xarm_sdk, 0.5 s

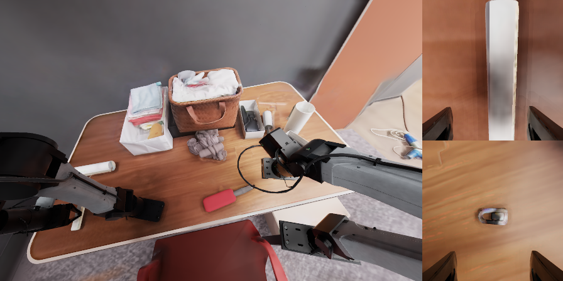R 196 -179 68, 33 2 -95, 7 -100 1, 57. L -68 540 48, 19 11 -98, 34 -94 -4, 59. Camera -47 -29 579, 56 16 -81, 17 -98 -8
right.set_servo_cartesian([195.7, -179.3, 68.1, 179.7, -19.0, 4.2])
right.set_gripper_position(496)
left.set_servo_cartesian([-68.1, 539.7, 48.0, -177.5, -12.5, 19.5])
left.set_gripper_position(512)

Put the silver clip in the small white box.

right.set_servo_cartesian([212.6, -176.1, 34.2, 180.3, -19.7, 3.1])
right.set_gripper_position(501)
left.set_servo_cartesian([-68.7, 531.0, 93.8, -179.4, -11.6, 19.9])
